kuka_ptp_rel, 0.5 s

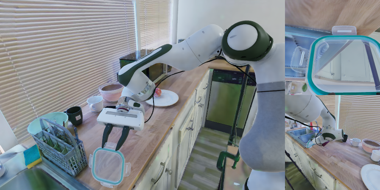R joints -57 28 55 -115 44 103 99, 523 158 382, -21 92 -34, -97 -23 -1, 50. Camera 193 469 813, 44 -77 -46, -88 -47 -5

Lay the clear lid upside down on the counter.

PTP_REL {A1 1.06, A2 5.00, A3 -4.53, A4 3.51, A5 -6.76, A6 0.89, A7 -1.13}
GRIP(44.2)
